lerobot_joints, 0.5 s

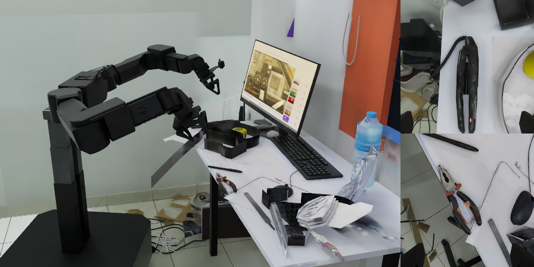R joints -94 58 77 -91 -65 48 61, 500 -263 193, 51 27 -82, 86 -12 49, 66. L joints 105 -55 -98 105 86 70 -71, 503 362 195, 49 24 -84, 37 -93 -5, 84. Camera 660 -1700 725, -10 93 -34, 99 11 0
{"right_j1.pos": -93.7, "right_j2.pos": 57.6, "right_j3.pos": 77.2, "right_j4.pos": -91.5, "right_j5.pos": -65.3, "right_j6.pos": 48.5, "right_j7.pos": 60.6, "right_grip.pos": 66, "left_j1.pos": 105.4, "left_j2.pos": -55.1, "left_j3.pos": -98.1, "left_j4.pos": 104.8, "left_j5.pos": 85.9, "left_j6.pos": 70.0, "left_j7.pos": -70.8, "left_grip.pos": 84}

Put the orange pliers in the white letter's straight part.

{"right_j1.pos": -92.2, "right_j2.pos": 44.4, "right_j3.pos": 80.0, "right_j4.pos": -70.5, "right_j5.pos": -52.2, "right_j6.pos": 72.1, "right_j7.pos": 52.3, "right_grip.pos": 68, "left_j1.pos": 109.5, "left_j2.pos": -59.7, "left_j3.pos": -101.1, "left_j4.pos": 107.8, "left_j5.pos": 88.8, "left_j6.pos": 67.2, "left_j7.pos": -69.0, "left_grip.pos": 85}
